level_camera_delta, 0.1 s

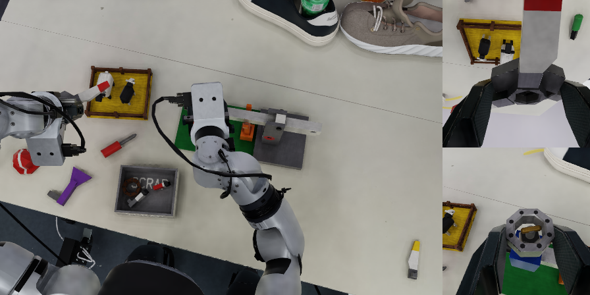R -27 776 329, -7 50 86, 100 0 9, 36. L -280 763 304, -1 91 40, -100 -1 0, 56. Camera 947, 0 96 29, 100 0 0

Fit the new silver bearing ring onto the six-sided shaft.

R501508501500500500489 L500500500500500500489
